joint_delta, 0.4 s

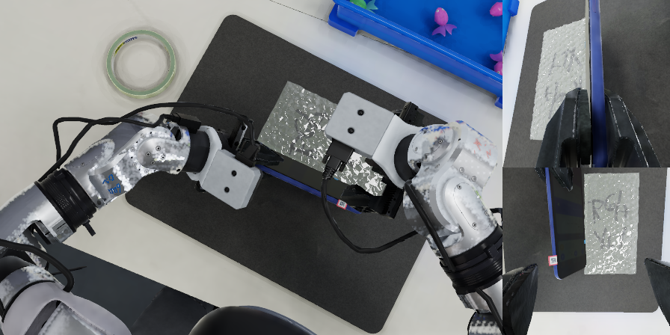R joints -84 -35 53 3 9 63 74, 298 -10 155, -2 39 -92, 100 1 -1, 83. L joints -17 48 -19 -5 2 -8 -48, 263 82 69, 33 -75 -57, -88 -3 -47, 9. Camera 98 25 990, 16 8 -98, 46 -89 0

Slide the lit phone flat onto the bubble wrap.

R487491518502540495473501 L558439511556821280843491
